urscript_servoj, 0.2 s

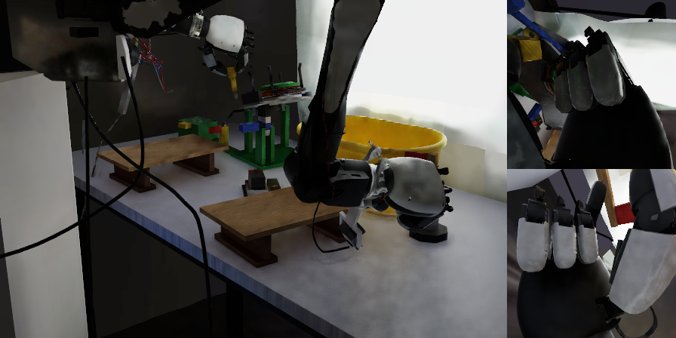R joints -77 -57 45 -112 -89 146, 385 -298 75, 71 64 -29, -68 74 -4, 32, tips 33 103 75, 35 46 80, 22 77 10, 38 76 -3, 52 74 -17. L joints 35 -38 77 -131 31 -134, 538 372 203, 23 3 -97, 73 -67 15, 17, tips 33 -90 72, 34 -46 74, 21 -71 12, 36 -70 -1, 51 -70 -13. Camera -400 -886 438, 60 74 -30, 78 -63 0
servoj([-1.3378, -0.9924, 0.7925, -1.9621, -1.5581, 2.5547]) # right
rq_move(170) # right
set_thumb([0.033, 0.103, 0.075]) # right
set_index([0.035, 0.046, 0.080]) # right
set_middle([0.022, 0.077, 0.010]) # right
set_ring([0.038, 0.076, -0.003]) # right
set_little([0.052, 0.074, -0.017]) # right
servoj([0.6052, -0.6665, 1.3390, -2.2879, 0.5386, -2.3428]) # left
rq_move(208) # left
set_thumb([0.033, -0.090, 0.072]) # left
set_index([0.034, -0.046, 0.074]) # left
set_middle([0.021, -0.071, 0.012]) # left
set_ring([0.036, -0.070, -0.001]) # left
set_little([0.051, -0.070, -0.013]) # left

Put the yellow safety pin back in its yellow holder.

rq_move(152) # right
set_index([0.035, 0.047, 0.079]) # right
servoj([0.7528, -0.7010, 1.4629, -2.2569, 0.7800, -2.3272]) # left
rq_move(255) # left
